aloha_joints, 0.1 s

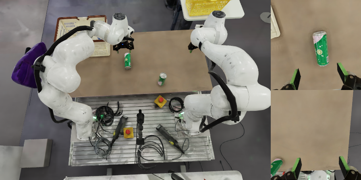R joints -3 -28 -2 -144 -1 117 -2, 398 -444 188, 0 0 -100, 0 -100 0, 87. L joints -16 3 -20 -117 2 119 -36, 453 82 147, -1 0 -100, 0 -100 0, 87. Camera -258 13 1177, 36 0 -93, -5 -100 -2
[-0.286, 0.061, -0.345, -2.034, 0.037, 2.080, -0.631, 1.00, -0.049, -0.486, -0.042, -2.506, -0.011, 2.040, -0.027, 1.00]

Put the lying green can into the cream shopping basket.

[-0.304, 0.114, -0.351, -2.071, 0.063, 2.171, -0.675, 1.00, -0.077, -0.486, -0.091, -2.484, -0.038, 2.013, -0.090, 1.00]
